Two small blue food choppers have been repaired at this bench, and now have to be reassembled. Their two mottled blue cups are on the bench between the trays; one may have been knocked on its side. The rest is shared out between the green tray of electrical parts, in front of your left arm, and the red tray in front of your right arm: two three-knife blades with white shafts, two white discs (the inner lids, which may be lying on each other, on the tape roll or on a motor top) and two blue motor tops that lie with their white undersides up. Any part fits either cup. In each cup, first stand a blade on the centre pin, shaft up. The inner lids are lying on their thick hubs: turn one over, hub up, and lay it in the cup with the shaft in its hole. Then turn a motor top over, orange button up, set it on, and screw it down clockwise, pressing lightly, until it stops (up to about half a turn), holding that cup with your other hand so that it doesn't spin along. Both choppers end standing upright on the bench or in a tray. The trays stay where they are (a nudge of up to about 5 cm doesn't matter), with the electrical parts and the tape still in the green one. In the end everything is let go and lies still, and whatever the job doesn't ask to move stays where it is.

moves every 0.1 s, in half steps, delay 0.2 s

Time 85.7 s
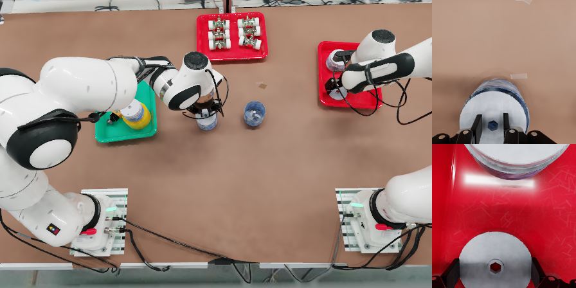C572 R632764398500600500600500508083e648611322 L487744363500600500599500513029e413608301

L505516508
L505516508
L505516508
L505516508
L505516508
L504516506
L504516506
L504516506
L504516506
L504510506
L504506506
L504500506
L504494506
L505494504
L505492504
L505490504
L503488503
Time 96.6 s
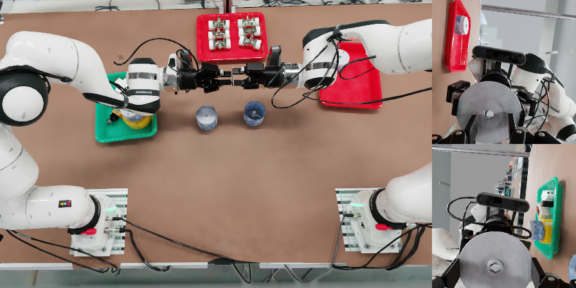C572 R510703380400500499500600507082e636615326 L513701378600499501499401513040e390614319

L514514514
L514512514
L511510511
L506506507
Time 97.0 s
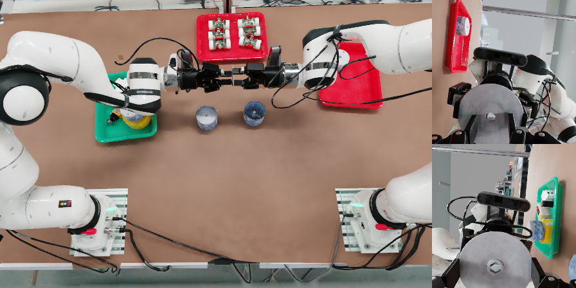C572 R510703380400500499500600507082e636615326 L514702380600500501500401513040e391615320

hold
R497498497
R497498497 L500498496
R497498497 L500496496
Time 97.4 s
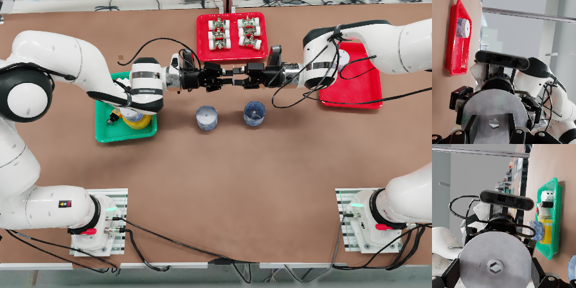C572 R511703381400500500500600507082e637615326 L514703381600499502499401513040e391617322

R497498497 L500496496
R497498497 L500496496
R497498497 L500496496
R497498497 L500496496
R497498497 L500496496
R497498497 L500496496
R497498497 L500496496
R497498497 L500498496
R497500497 L500498494
R497500497 L500500494
R497502497 L500500494
R497502497 L500500494
L501500496
hold
L501498498500500500480
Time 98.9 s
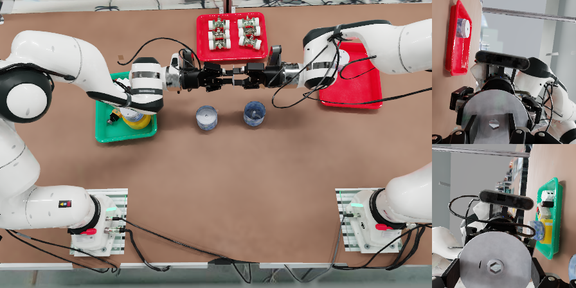C572 R510702380400500499500600507082e637615326 L514703381600500502500401512040e391616321

L503498499498500499480
L503498499498500499480
R496498500 L503500499498500499492
R496498500 L503500499498500499492
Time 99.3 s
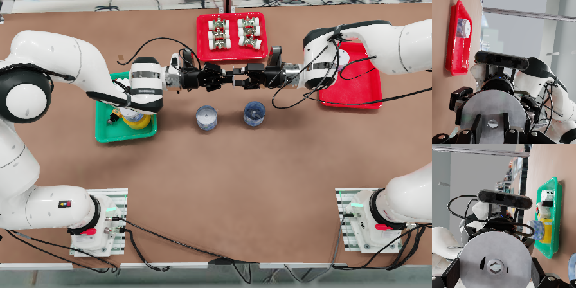C572 R511703380400500499500600506082e637615326 L514703381600500502500401512029e391616321

R497498501 L503500499498500499492
R497498501
R496498500
R496498500
R497498501
R497498501
R497498501
R497498501
R497498501
R497498501
R497498501
R496498500
R497498501
R497498501
R497498501
R497498501
R497498501
R497498501
R497498501502500501514
R497498501502500501507
R497498501502500501507
R499500504
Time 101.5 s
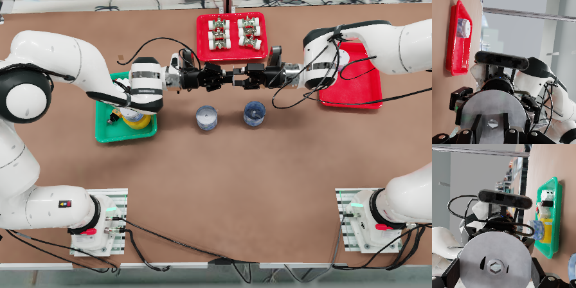C572 R510703380400500499500600506088e637615326 L514702380600500501500401512029e391616321

R506506513 L493504508
R511508517 L489504513
R511508517 L488504515
R508506514 L489502513
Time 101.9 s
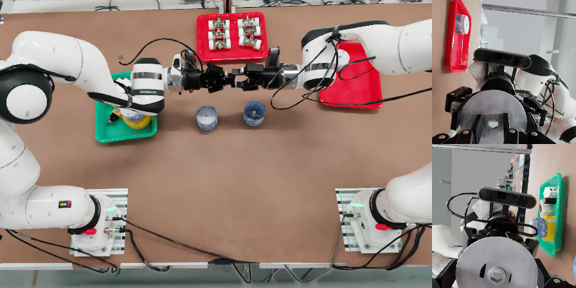C572 R509702378400500498499600506089e636615326 L516702379600500500500401512029e391616321

R503504510 L492500510
R500500504 L496498505
R506500502
R513500501
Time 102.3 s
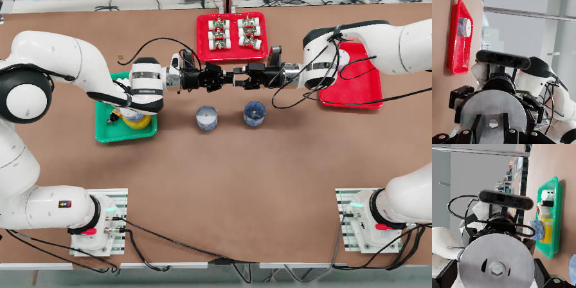C572 R510702380400500499500600507089e637615326 L514703380600501502500401513029e391616321

R545502500 L506502496500500504490
R575500501 L509506493500500511490
R603506505499498491500 L524528481500500534490
R621512508501496481500 L538546468499502558490
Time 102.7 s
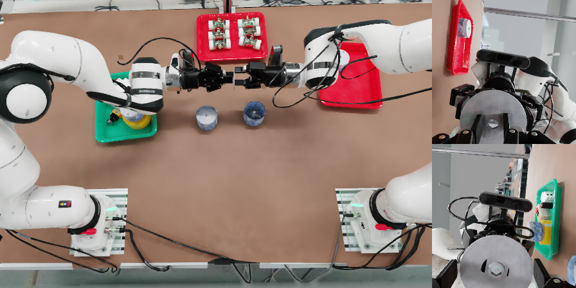C572 R513703382400500500500600507089e638614325 L514703381600501502501401513029e392615320

R637522518499496463500 L558562449501504586490
R646528528495496451500 L570568435502506606490
R655536538496498438500 L564560439502506600490
R611524523496500454500 L554540459506502579490
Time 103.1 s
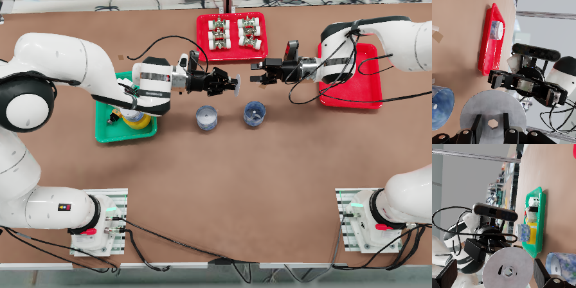C572 R532707388401512500512599509089e642611322 L520715375592538500538409516029e399612314

R614526527495500451500 L540544475507502565490
R575524505494498466500 L528552487506502558490
R598536518494498455500 L526560489503502559490
R572528513495500468500 L528558489505502560490
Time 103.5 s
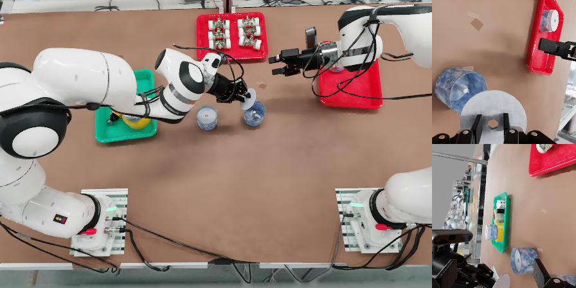C572 R549711396407536500536593509089e643606315 L528720367570572499571431515029e411610305

R599534532495502457500 L541564477503504565490
R571522523496500471500 L538560478503504559490
R596528539496502460500 L545572477502504572490
R618534550496500449500 L550588476503504582490
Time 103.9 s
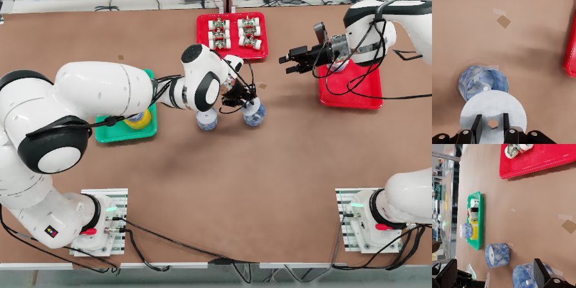C572 R562716400415552500552585509089e644605313 L532726362544590500589456516029e422613300

R645544564496502438500 L546584486503504576490
R654544572497504435500 L548576499504506562490
R654546574499504435500 L533562515506506539490
R651550575497502435500 L515548527506506524490
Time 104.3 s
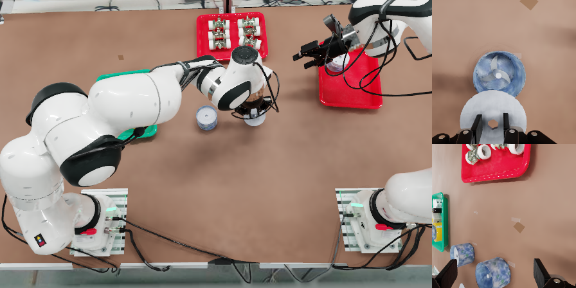C572 R583722408433574500574567509089e645605313 L538733355510599497598490516029e434621297

R648556576497502435500 L499532532507504516490
R649562581497502435500 L489518528506504511490
R647566585498504437500 L488512519506504511490
R645568586498504437500 L489512513505504510490
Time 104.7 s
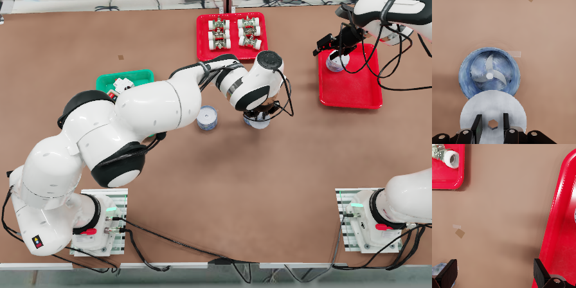C572 R608727418463593500592537510089e645606315 L541737356504600498599496516029e441630298

R625562576497504445500 L493514508503504508490
R603556565496502454500 L498514506502502505490
R566542545497502469500 L500512504
R540530528495502479500 L502506501
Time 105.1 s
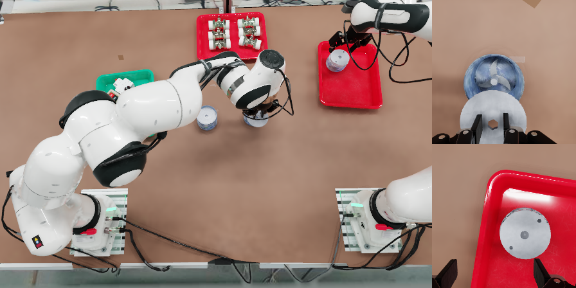C572 R629734429491600502599509509089e644611322 L539738358500600500599500514029e442631298

R521518512496502488500
R511512504495502492500
R509510499494502493500 L498496499
R507510498494502493500 L498496499
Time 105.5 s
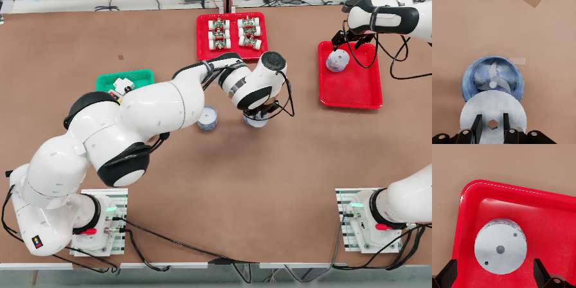C572 R633736433497600502600503509089e643614326 L540739358500600500599500514029e443632299

R507512498496502494500 L496498499
R507514498496502494500
R504514500496502494500
R504510501
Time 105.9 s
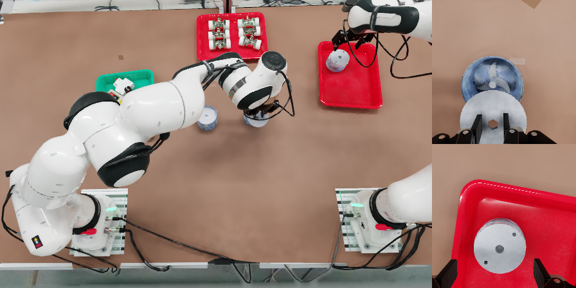C572 R633736432498600501600502509089e642615326 L540739358500600500599500514029e443632299

R501506503
hold
hold
hold
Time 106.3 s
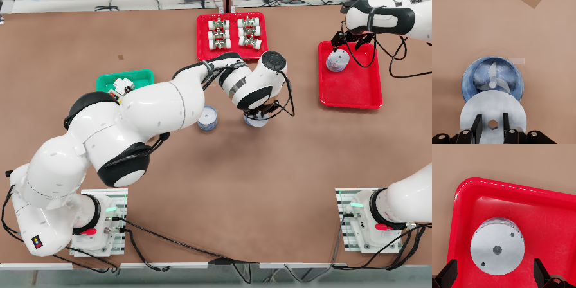C572 R634738433500600500600500508089e642616327 L540739358500600500599500514029e443632299

R501496498
hold
hold
hold
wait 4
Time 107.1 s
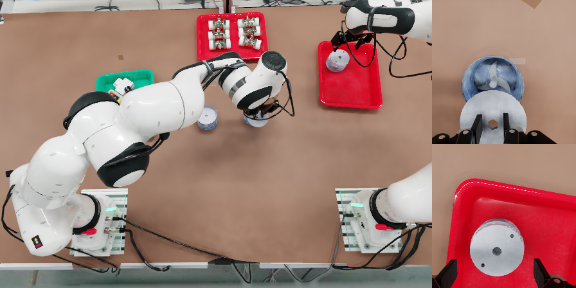C572 R634738433500600500600500508089e642616327 L539739358500600500599500514029e443632299

hold
hold
hold
R501508498 L501506513
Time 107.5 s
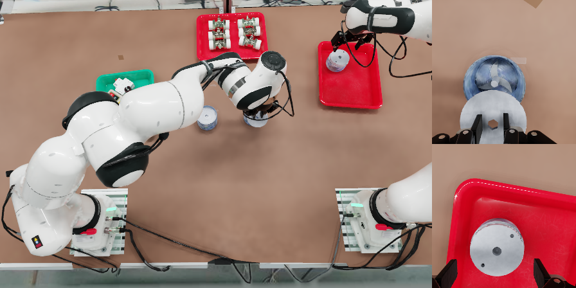C572 R634738433500600500600500508089e642616327 L539739358499600500599501514029e442632299

R499518497 L499510525
R499532497 L497520548
R499546497 L496528567
R500558500 L498530566
R499564504 L506530558
R498562506 L513524537501506498490
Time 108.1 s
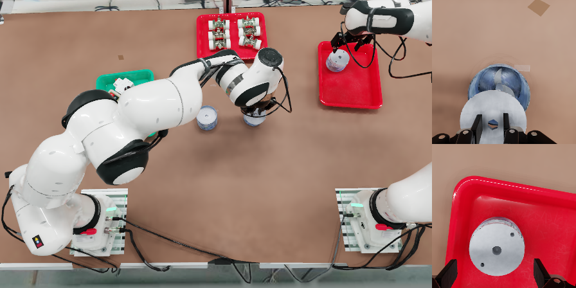C572 R634740432500600499600500508089e642617328 L536740363499600500599501516029e442632300

R500556506 L519518522501506498490
R500548506 L520512514501508498490
R500542506 L521510512501508498490
R500534506 L519510512500506500490
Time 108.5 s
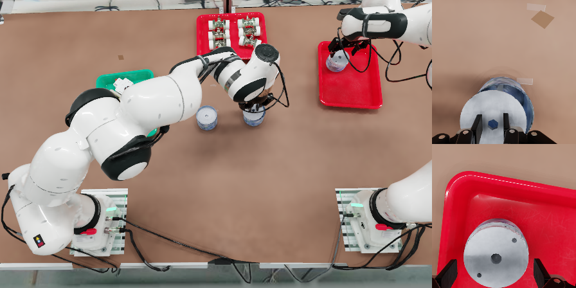C572 R634747432500600498600500508089e642619331 L536742367499600500599501517029e442635302

R500528506 L517510511500506500490
R500522506 L515510510
R500518506 L513508509
R500516506 L510502508
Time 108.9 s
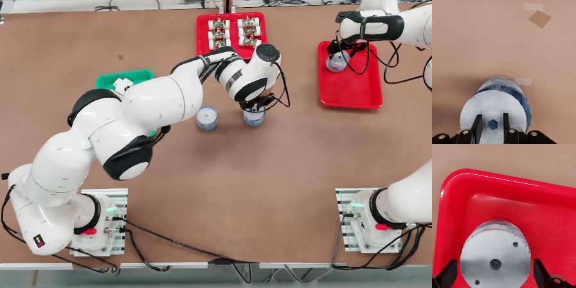C572 R634750432500600498600500508089e641620332 L537743367499600500599501514029e443636303

R500516506 L505496504
R500514504502500501460 L499494502
R499512502502500501460 L496494500
R498506499502500501460 L494496500
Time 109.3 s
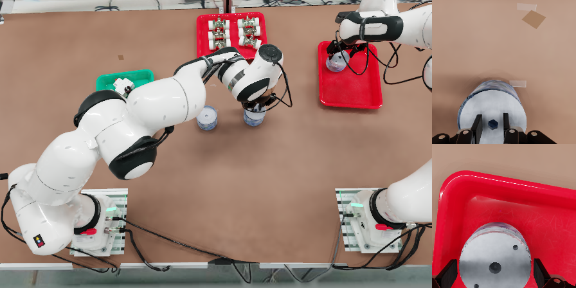C572 R634751433500600499600500508088e641621332 L539744368499600500599501513029e444639304

R498504499502500501460 L494498500
R498504499500500500460 L494498498
R499504497500500500460 L495498496
R499504497 L495498496
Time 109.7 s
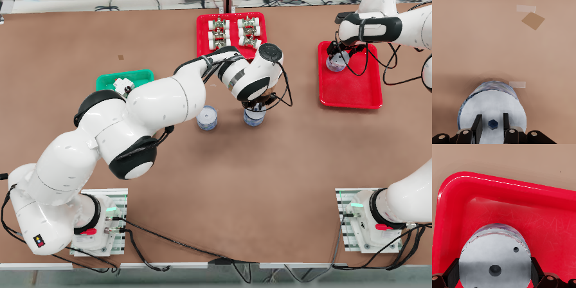C572 R634751433500600500600500508081e641621332 L538743369499600500599500514029e444639304

R499504497 L495498496
R499504497 L495498496
R499504497 L495498496
R499504497 L495498496
R499504497 L497496497
R499504497 L497496497
R499504497
R499504497
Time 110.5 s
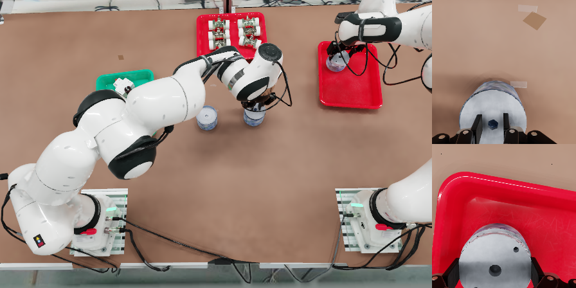C572 R634751433500600500600500508081e641621332 L538743368499600500599501514029e444638304

R499504497
R499504497
R499504497 L504502500
R499504497 L504502500
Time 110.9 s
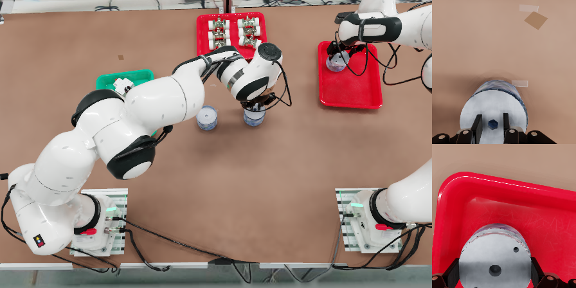C572 R634751433500600500600500508081e641621332 L538743368499600500599501513029e444638303

R499504497 L504502500
R499504497 L504502500
R499504497 L504502500
R499504497 L504502500
R499504497 L504504500
R499504497 L504504500
R499504497 L506506500
R499504497 L506510500
R499504497 L506512502
R499504497 L503514503
R499504497 L505516504
R499504497 L505516504
R499504497 L505518504
R499504497 L505518504
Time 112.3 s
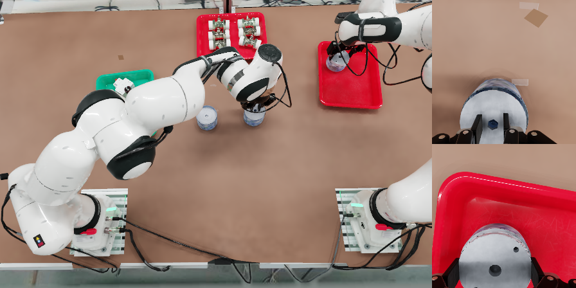C572 R634751433500600500600500508081e641621332 L537744368499600500599501513029e444638303

R499504497 L505518504
R499504497 L505518504
R499504497 L505518504
R499504497 L505518504
R499504497 L505518504
R499504497 L505518504
R499504497 L503516503
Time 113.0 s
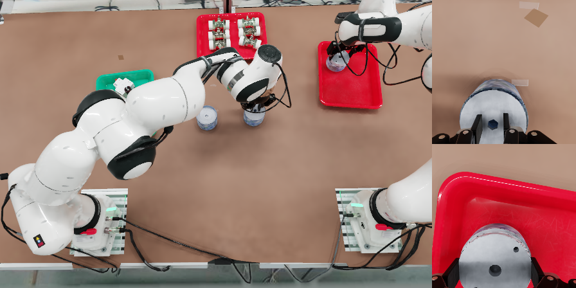C572 R634751433500600500600500508081e641621332 L538744368499600500599501513029e444638304

R499504497 L504506501
R499504497 L504492501
R499504497 L506484502
R499504497 L504486501
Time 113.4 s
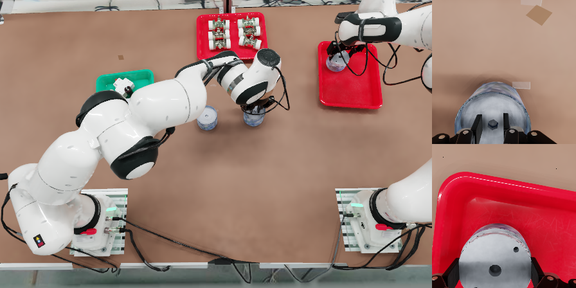C572 R634751433500600500600500508081e641621332 L538748368499600500599501513029e445640304

R499504497 L500488500
R499504497 L497492497
R499504497 L495496496
R499504497 L493496495
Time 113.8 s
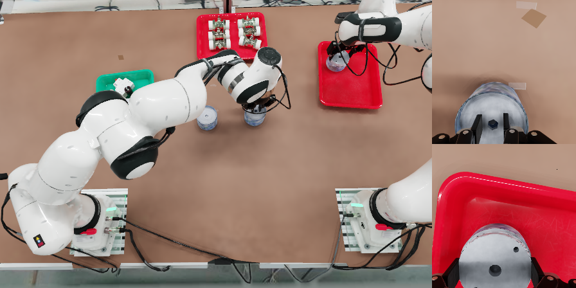C572 R634751433500600500600500508081e641621332 L539747369500600501599500513029e445640304

R499504497 L493498495
R499504497 L495496496
R499504497 L496498499
R499504497
